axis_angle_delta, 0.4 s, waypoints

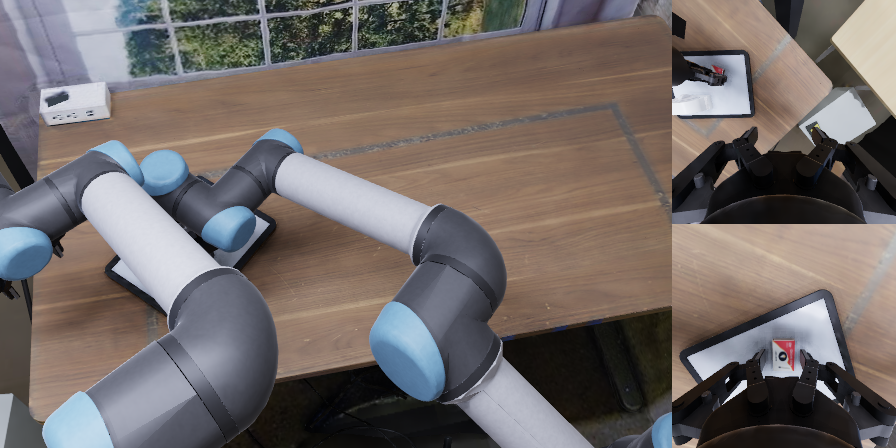R 545 419 34, 0 0 -100, -36 93 0, 53. L 479 650 202, 0 1 -100, -68 74 0, 85. Camera -165 293 1238, 52 -11 -85, -20 -98 0

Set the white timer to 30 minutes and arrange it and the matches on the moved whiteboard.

right position: -1.3 -3.8 7.3; rotation: 0.30 -0.93 -0.22 0.1; gripper: 5.3
left position: 0.0 0.0 0.0; rotation: 0.45 -0.89 -0.01 0.1; gripper: 8.5
